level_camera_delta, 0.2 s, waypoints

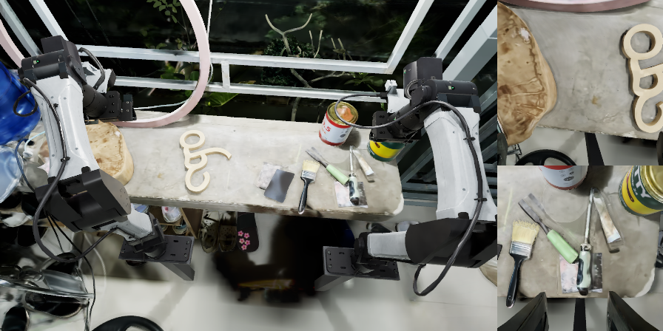R 344 575 428, 0 93 36, 100 1 -4, 41. L -352 560 473, 1 93 36, 100 -4 7, 98. Camera 845, 0 86 51, 100 0 0

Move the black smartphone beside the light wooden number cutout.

R456551494488515501499 L436537491486491497500
